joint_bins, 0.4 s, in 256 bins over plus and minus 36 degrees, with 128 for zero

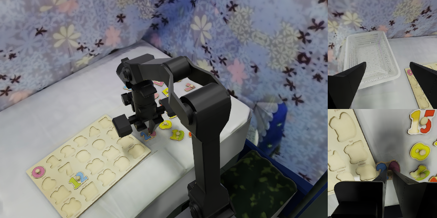R joints -5 102 68 -57 0 4, 305 -260 50, -2 0 -100, -17 -99 1, 8. L joints 0 70 73 -43 1 0, 353 231 289, 77 -1 -64, 0 -100 1, 86. Camera -126 -18 698, 55 -38 -74, -60 -80 -3

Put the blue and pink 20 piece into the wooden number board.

157 122 120 128 128 127 0 128 128 128 128 128 128 255
